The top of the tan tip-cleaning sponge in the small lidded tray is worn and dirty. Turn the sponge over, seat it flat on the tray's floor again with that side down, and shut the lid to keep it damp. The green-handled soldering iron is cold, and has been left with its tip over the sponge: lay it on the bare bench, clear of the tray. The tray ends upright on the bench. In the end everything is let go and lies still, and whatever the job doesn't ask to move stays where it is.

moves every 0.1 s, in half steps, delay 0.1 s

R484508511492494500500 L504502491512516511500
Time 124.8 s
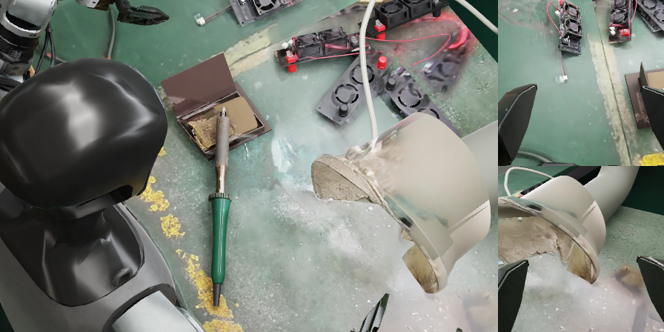C567 R555705295541527587590506456082e498714256 L473710407575561527536497407082e422703367

R467516520483490503500 L510504482524532521500
R446524534473482503500 L519504467542556537500
R434528544467476504500e495478464 L525504458550570545500
R427530549462474505500e506472462 L526506454555578550500
R422532554464472507500 L526508454557578550500
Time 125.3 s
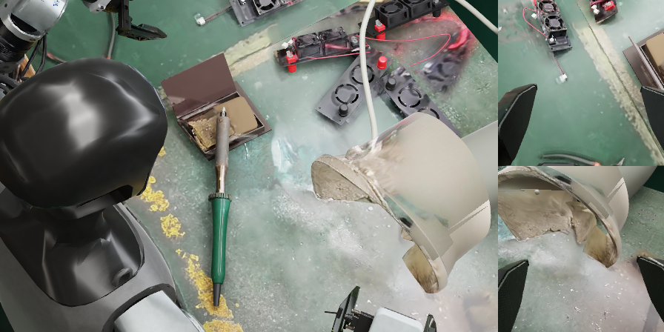C567 R546710300531544584593501464082e497711252 L476711401567572519501525403082e418697368

R418534555466474507500 L525508456558580548500
R414538552465474509500 L523510456556582548500
R408538553467476510500 L523512456550586545500
R393540554471474514500 L523514456546588544500
R391538554477480514493e573492553 L521518455539592540500e521450518
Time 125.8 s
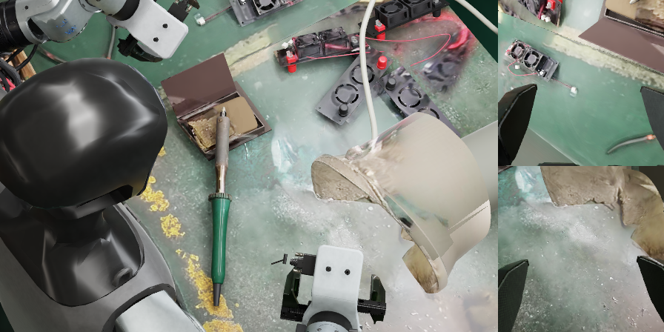C567 R531717311516567573598496482082e507700246 L481712391548586516434548442082e417686371

R395542546477482512493 L519522457533594541500e531466520
R393544538477484512490 L515528456523598539495
R397544534479490512493e560470559 L513534456518600540495
R398542539481492513491e560472577 L510536459514600540494
R403544536482496511494 L511530465516600540500
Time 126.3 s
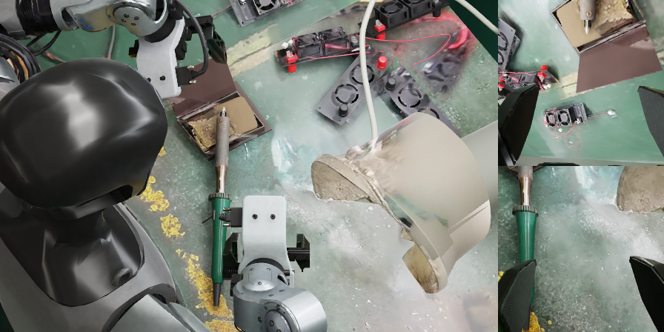C567 R510723324506575566600496496069e523696259 L487716380532595505406531516077e426682376

R415542526482498511493 L509530467516600540495e580488518
R429538516482498509495 L507530467514600540500
R462526505487500504500 L502530468509586536500
R484516499493502503500e500504518 L500528471506572532500
R500506498 L497516485504540519500
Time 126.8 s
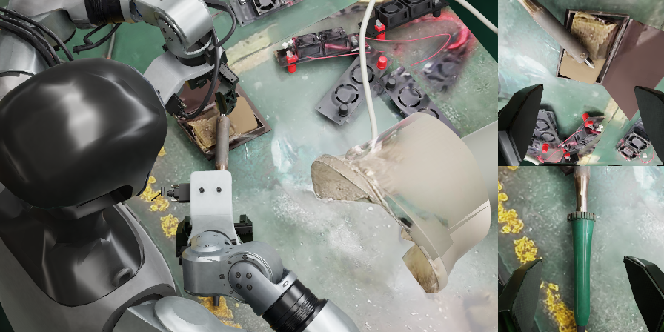C567 R494730330500581559600500500061e530693277 L491721372508600501438504578072e444680379

R503498505 L497506495500516508500
R505494507
R505494507 L506494499
R503496505 L506492499
R501496504 L506492499
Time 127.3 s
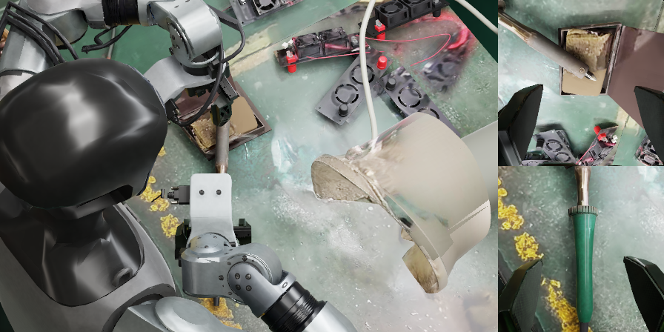C567 R494730329500582558600501499061e529694277 L490723371501600501448500585072e448679379

R502498502 L506492499
L504496501
L504496501
hold
hold
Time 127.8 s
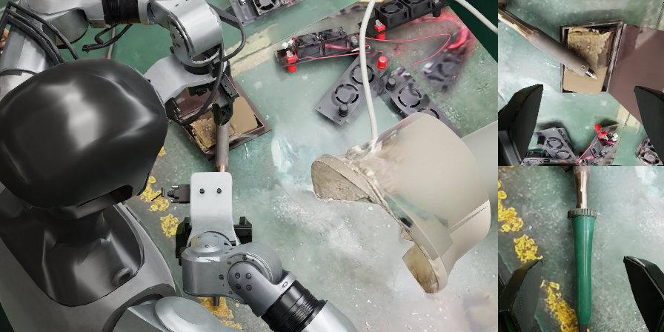C567 R494730330500581559600501499061e529694277 L491722371502600501448500585072e448679379

hold
hold
R501522515500500500495
R502546529500500500495
R504568542498500500492
R507576546498502498494
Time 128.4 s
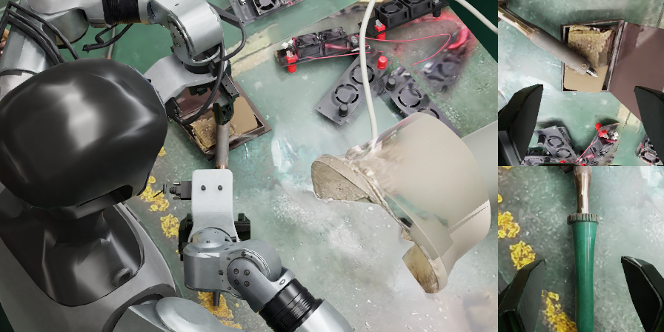C567 R494735333499581559600501499056e528697278 L491722371503600501448500585072e448678379

R507562538
R507544528
R504522513500500498461
R499510506500500500461
R496502501500498500475
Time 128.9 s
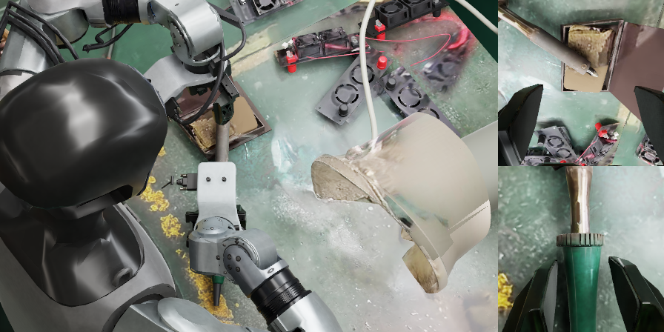C567 R495745340501581558600500498031e525701281 L491722371503600501448500585072e448678379

R500500502500500500488
R500500502500500500488
R500500502500500500488
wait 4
R500486502504500501490
R500472502506500499490
R512458480506492499490
R520450461507484504490 Le500480500
R536462434502476502490 Le500474500
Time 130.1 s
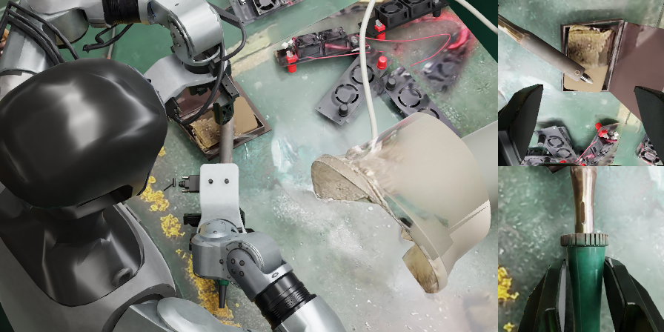C567 R498742337501581559600499500025e526698278 L491722371503600501448501585072e448678379

R534474423499470504490 L494506501
R538486420496468501490 L497528504499504506494
R538490424496468501490 L507538507499508506494
R522508443492476500490 L513558515496512507490
R508528459486484499490 L515570519496514509492e545516489
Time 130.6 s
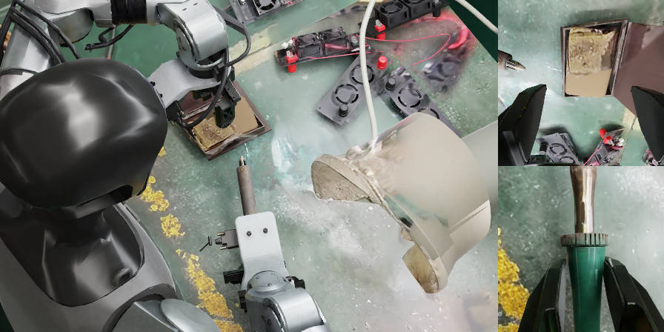C567 R509740317491585552598500517025e528681259 L492727371500600499451501587065e450678379

R493530482491492502490 L512566523498512510491e546514487
R503528486492498498490e495520497 L507554526502510509495
R500512498 L502530519501506504500
L499510514
R505496505 L500496508
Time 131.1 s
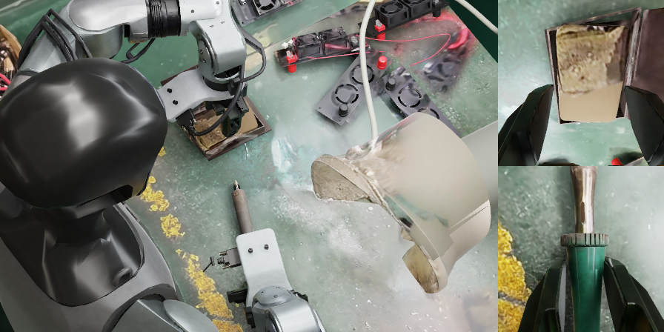C567 R509745313488588546597502523025e527682257 L494739374494600497458501591055e458683376

R500496502 L501494504
R499496504 L502494502
R498498502 L501496504
R498498502 L501498504
hold
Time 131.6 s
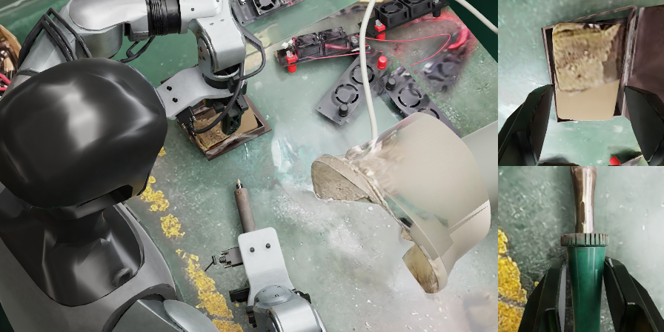C567 R510745313489588546597501522025e527682257 L494739374495600497458501591055e458683376

hold
hold
hold
R500500500500500500536 L500512500
R500500500500500500536 L498524500
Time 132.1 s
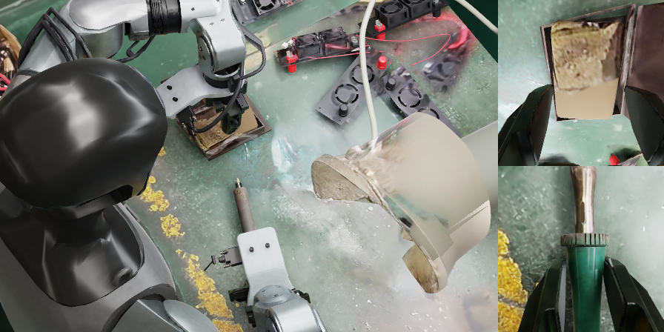C567 R509745314488588547597501523030e527681257 L494739374495600497458500591055e459683376

R500476498498500500525 L498530498
R500448498498500500507 L500528498
R494422509510474492505 L502526500
R488410520519448485500 L502526500
R488418530527426475507 L498520500
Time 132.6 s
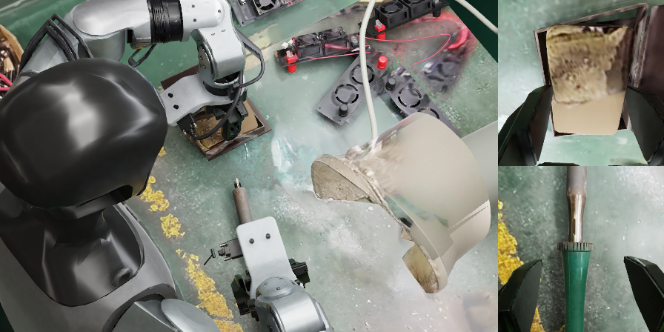C567 R510735315488586549595496531062e527675256 L494744374495600497459501591055e459686376

R491430537533418470505 L496512501
R493440537535414466507 L494510499500498502492
R496440538538412465505 L494510501502496502493
R502450531533424470505 L494508499502498502495
R501460525526436475500 L496506499e502492500
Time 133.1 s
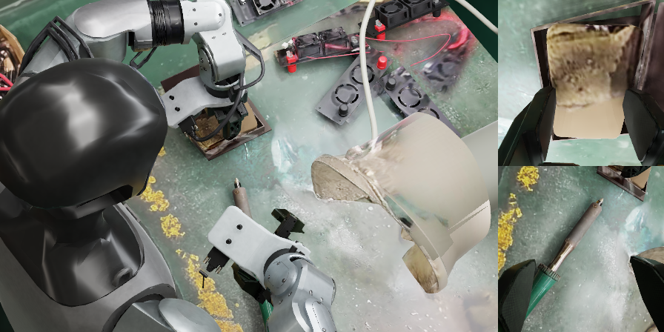C567 R508719323472577558556465575072e525666253 L495745374496600497458500591048e459686375

R505478515515464485500 L496504499e502492500
R500500500500500500500 L500500500
R500500500500500500500 L500500500
hold
R502498502
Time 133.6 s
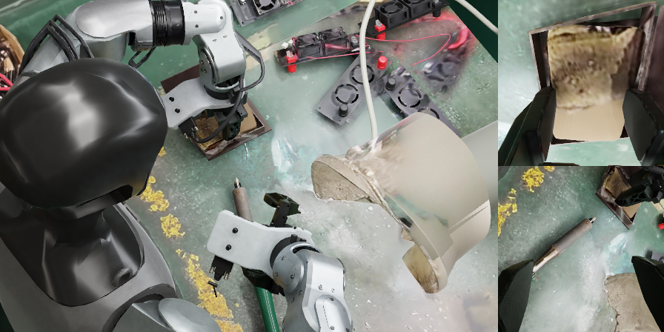C567 R507716324466575557537455581074e525666253 L494746374495600498458500591047e459686375

R507500504
R507500504
R507500504
R507494507506488489500 L502482500
R504488513512474480500 L502466500
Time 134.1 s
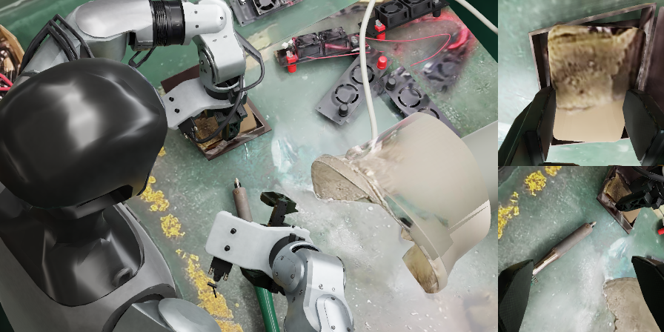C567 R507715325465574557535454582074e526666254 L494746374494600498458500591047e459685376

R500480518521452467500 L501442494496492501500
R500478522527440458500 L501428486491486502500
R500476522530434453500 L502436470480462508500
R500476522530434453500 L500452457470442516500
R500476520528434453500 L500466451464428519500
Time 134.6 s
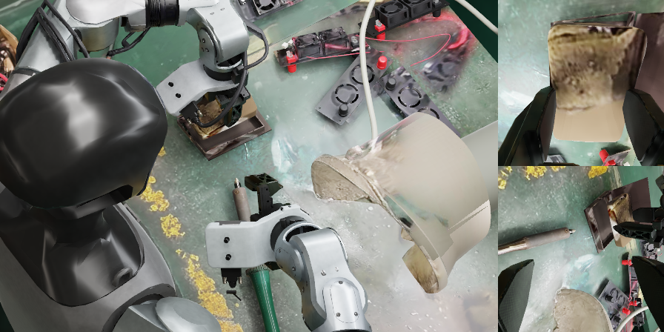C567 R506711329462573556488436576074e528669257 L494734373492599492445502584047e458678377

R502476521528434453500 L499468453463424521500
R502476521528434453500 L501468453465424520500
R502476521528436453500 L506466452465424520500e478472506
R502476521528436453500e516520552 L505466454465424520500e476470505
R502476521530436453500e515518558 L503470454464424519500
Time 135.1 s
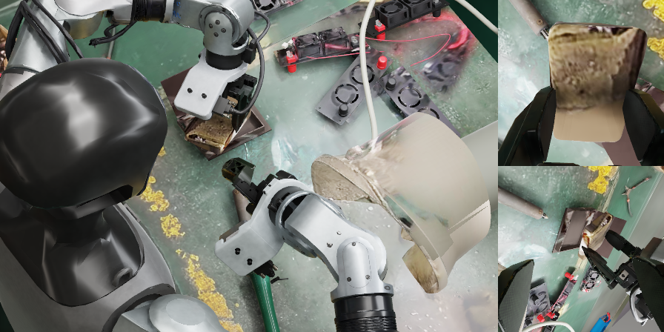C567 R504705334460575553432437539074e532673267 L494727364491592463408507539047e454674378

R504478523530436453500 L501472453463424521500
R506480522530436451500 L506468452465426520500
R500498522530436453500 L507466453465426520500
R498512520532436453500 L507468455465426520500
R500518518529446459500 L506472460470438518500
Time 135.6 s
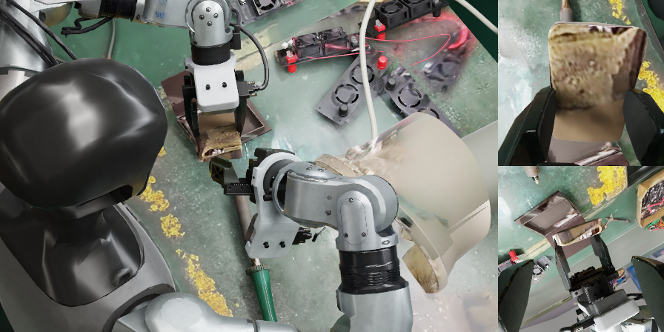C567 R502702339459576550409463482074e534678280 L494720355507579439402495481047e446670379

R507518516526458464500 L505476466474448515500
R512512511515480475500 L504484478484470509500
R509504508509492487500 L502490488493488503500
L505494495
R502498502 L507494497
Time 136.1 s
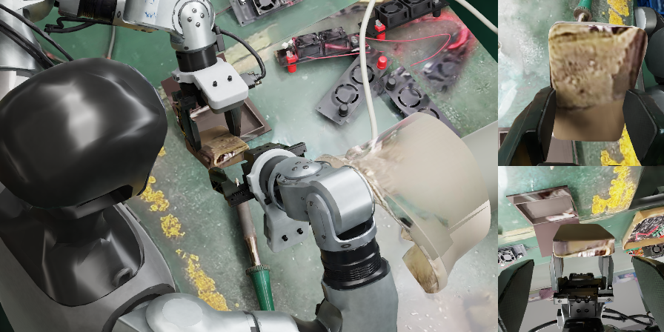C567 R502705341461577550411483457074e533683286 L494718350519572433412482456047e442668379

L506494499
L506494499
L504494499
L502496498
hold
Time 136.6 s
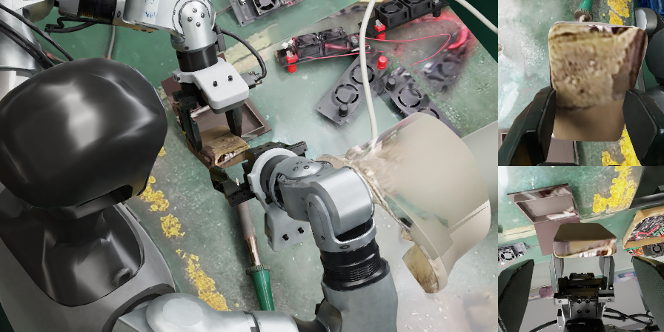C567 R502705342460577551411483457074e533684286 L495717350519571433412483456047e442668379

hold
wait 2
R491512513500502498500
R481522523503504496500
R471530531502504498500
R471532533504504501500e498500510
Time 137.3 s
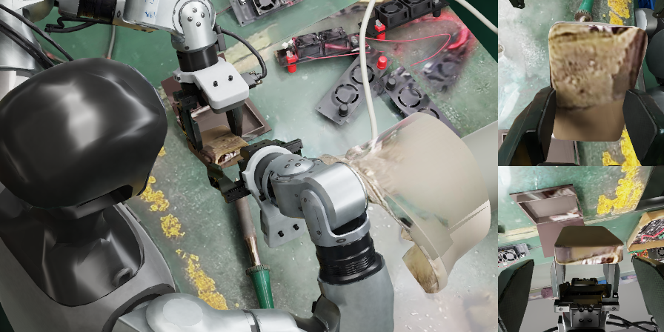C567 R501708344464577552410486458074e532685288 L495717350520571433412483456047e442668379

R476534530e499498506
R482532527
R486518520
R496506511
R501500504500504500473
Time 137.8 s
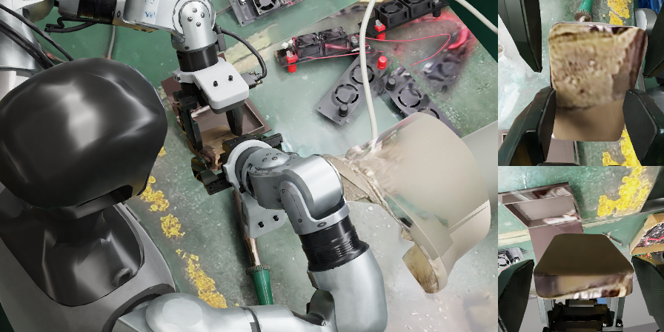C567 R496714349464577553410486458074e531686290 L495717350519571433412483456047e442668379

R499498504502502502473
R497498504502502502485
R497496504
R497496504
R498498502
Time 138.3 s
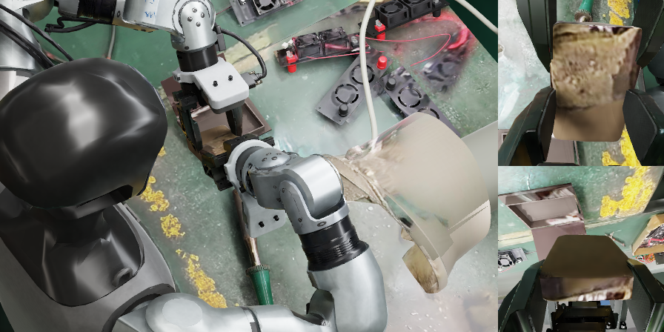C567 R497714349465577553410487459049e531686290 L495717350520571433412483456047e442668379

hold
hold
hold
hold
hold
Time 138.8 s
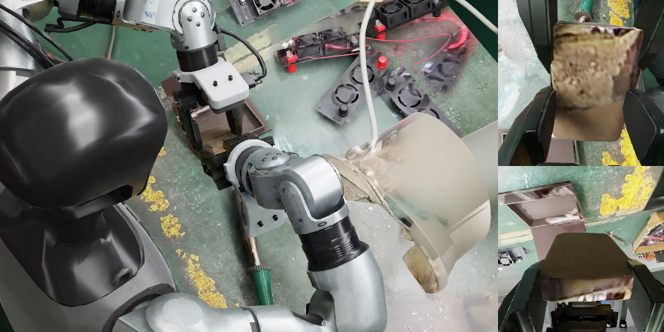C567 R496714349465577554409486460049e531686290 L495717350520571433412483456047e442668379

L500500500500500500525
L500500500500500500525
L500500500500500500513
hold
hold
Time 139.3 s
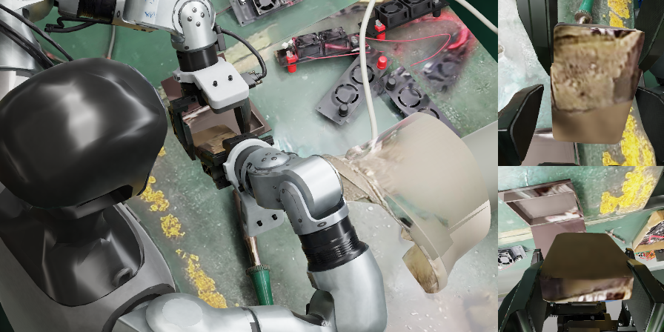C567 R496714350464576554409486460049e531686290 L495717350520571433412483456071e442668379

hold
hold
L497486514
L493470525
R500500500491514513500 L491458537
R500498500483528525500e505486495 L488456540500498498500
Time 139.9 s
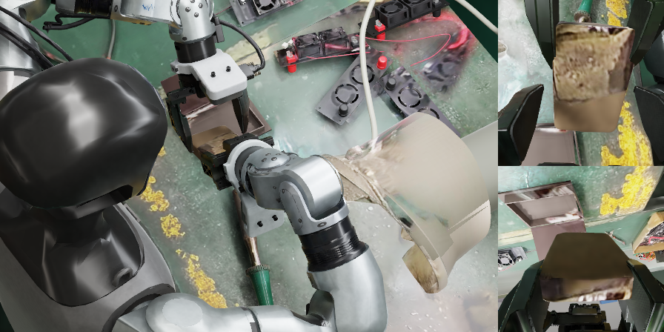C567 R496714349465577554409486460049e531686290 L494713352519571433412483457071e440667379

R498498500468554549500e506488489 L485466532500490490500
R496498499456572565500 L483476523502482482500
R490496498450582576500 L480488508501480476500
R495498497448584577500 L482496496501480474500
R494496499450584578500 L483500493499480473500
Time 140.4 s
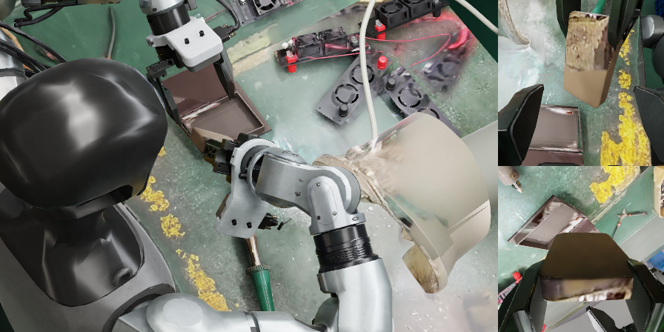C567 R497714349460576551416447512049e532685286 L490707359536569437416494446071e430665376

R494496499450584576500 L484500491499480475500
R492494498450582576500 L484502491499480475500
R496492499451582574500 L482502490499478475500
R498490502451584572500 L488508487500484480500
R500492500451584572500e484536489 L495512485499488485500
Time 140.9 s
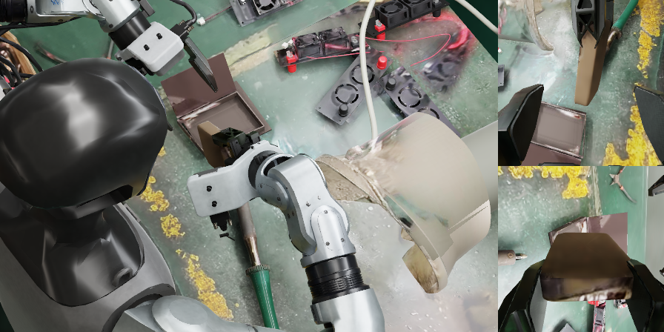C567 R496714348451570552482433572049e531691280 L487706359560559446428511432071e417665370

R498494500451584572500e482540498 L503516484499494494500
R500492500451584572500 L504516489
R504494499455576562500 L504516489
R503500496460566555500 L502518490
R505502495475540534500 L499516494
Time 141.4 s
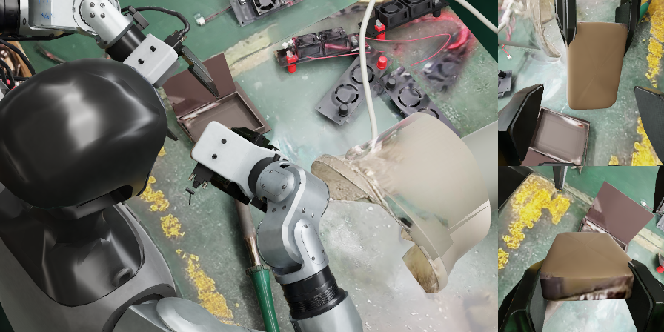C567 R496713349449562559558474577049e527698280 L488707356566556449431516429071e415665369

R505502497489520514500 L496514497
R504500499498506502500 L494510499
L494510499
L495510497
L494510499
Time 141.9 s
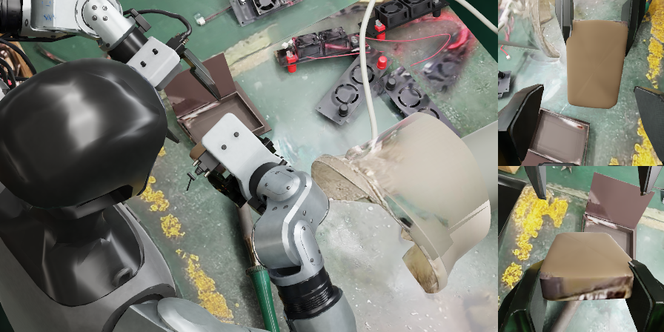C567 R496713348451562561570487570049e526700282 L489708356565556449431516429071e416665369

L494508499
L496506499
hold
hold
hold
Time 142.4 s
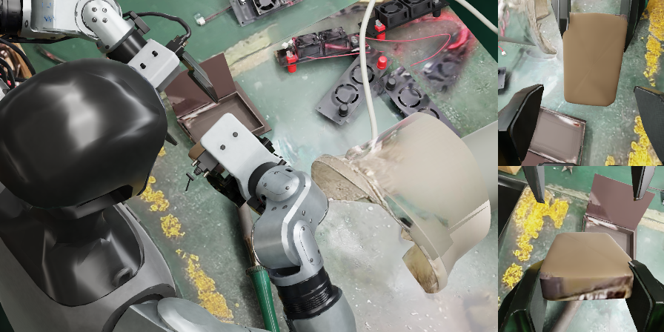C567 R496713348450562561570487571049e526700282 L488709356565557449431514429071e416666369

hold
L511508488496502497500
L521514478495506497500
L526520473495506497500
L527520477497504495500
L524520482
L521518486
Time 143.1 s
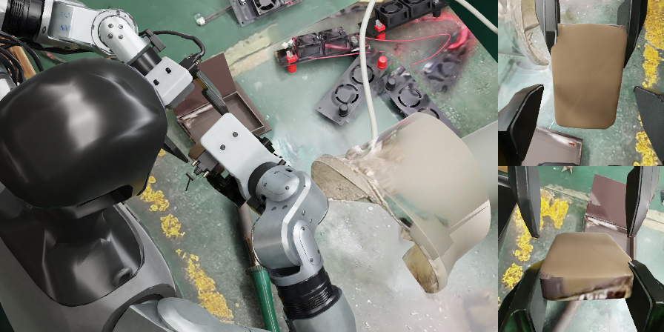C567 R496713348450562561570487571049e526700282 L492713350563553444428513431071e421667373

L511510494
L504504499
L502500502502498500475
L502500502502498500475
L502500502500500500487
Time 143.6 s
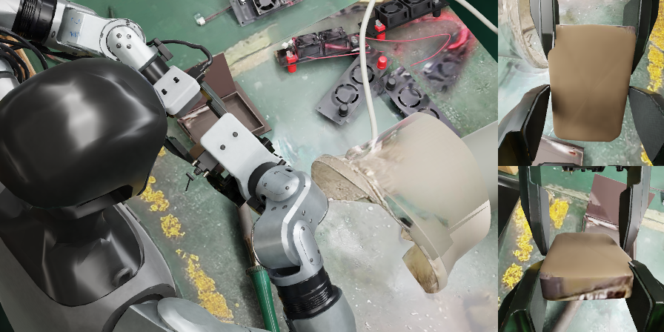C567 R496713348450562561570487571049e526700282 L494715349564553444429513431054e423668374

L500498500
hold
hold
hold
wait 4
R500500500500500500522
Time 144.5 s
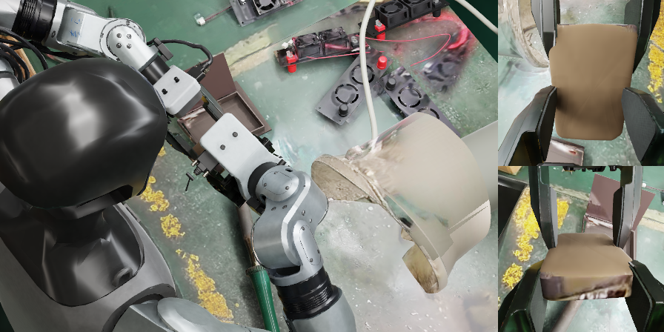C567 R496713348450562561570487571049e526700282 L494715349564553444429513431047e423668374

R500500500500500500522
R500500500500500500513
hold
hold
hold
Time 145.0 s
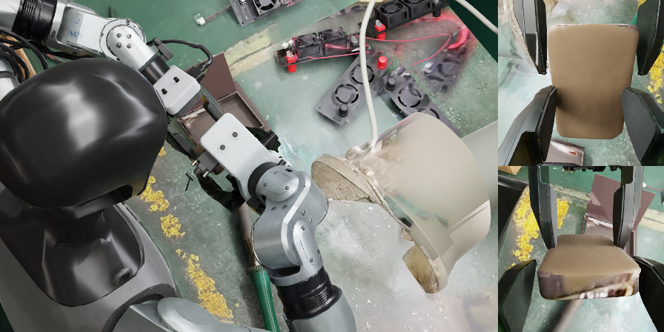C567 R496713348450562561570487571070e526700281 L494715349564553444429513431047e423668375

hold
R511486486500500500505
R522472472500500500505
R537456450500504502509 L494514511510514500500
R543450437499506504507 L485530522518530500500
R544460423498516510505 L490538529533552498500
R541470418499526514500 L496538532539568498500
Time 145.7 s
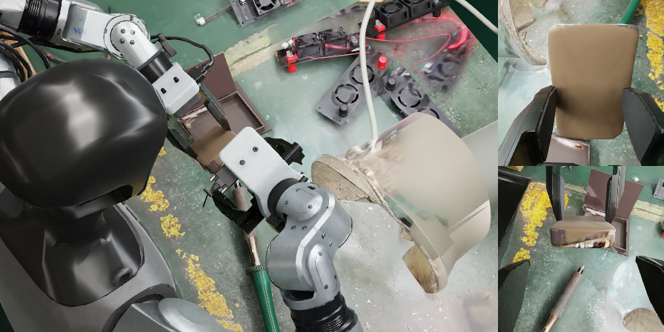C567 R503706339452562562572488568080e527697274 L493717351557557441421518441047e426669376

R538480414499532516500 L507532534545574499500
R540482414501536516500 L514524540548574495500
R535486427500532512500 L516522540548574495500
R531488439500526508500e458488426 L518522542546574495500
R519492465499514504500e475480450 L518520542546574495500
